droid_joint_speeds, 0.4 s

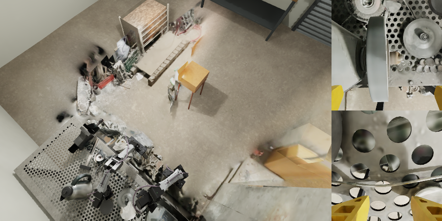R joints 12 137 112 -68 0 28, 440 -136 16, -4 -1 -100, -28 -96 2, 42. L joints -17 77 98 -84 -6 -13, 273 170 312, 47 -2 -88, -3 -100 0, 94. Camera 78 199 1639, -31 -25 -92, -63 78 0

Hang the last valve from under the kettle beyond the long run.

[-0.06, -0.09, -0.13, 0.03, 0.00, 0.49, 0.55, 0.00, 0.00, 0.00, 0.00, 0.00, 0.00, 0.00]
